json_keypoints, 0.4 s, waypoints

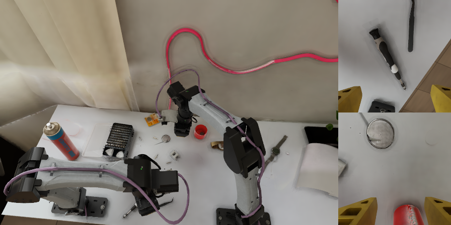R 334 -54 80, 3 8 -100, 100 -2 3, 47. L 37 53 122, -1 0 -100, -91 -43 1, 70. Camera -95 -19 878, 53 2 -85, 8 -100 2
{"right": {"points": [330.7, -62.9, 200.0, 300.9, -53.2, 79.4, 367.7, -54.4, 81.3]}, "left": {"points": [38.0, 53.6, 242.4, -3.5, 34.2, 122.7, 78.0, 72.5, 122.1]}}

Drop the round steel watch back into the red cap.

{"right": {"points": [319.2, -18.6, 189.3, 283.9, -24.9, 69.1, 354.7, -9.2, 69.4]}, "left": {"points": [38.1, 53.3, 242.7, -3.5, 34.0, 123.0, 77.9, 72.3, 122.4]}}
